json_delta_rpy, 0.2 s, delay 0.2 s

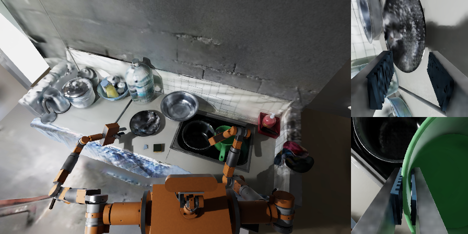R 484 -220 320, 31 12 -94, 42 -91 3, 6. L 592 433 264, 54 -60 -59, -39 44 -81, 34. Camera -116 37 1493, 56 1 -83, -1 -100 -2

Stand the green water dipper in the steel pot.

{"right": {"position": {"x": 23.6, "y": 42.9, "z": 1.5}, "rotation": {"roll": 0.8, "pitch": 0.8, "yaw": 12.3}, "grip": 0.00}, "left": {"grip": 0.38}}
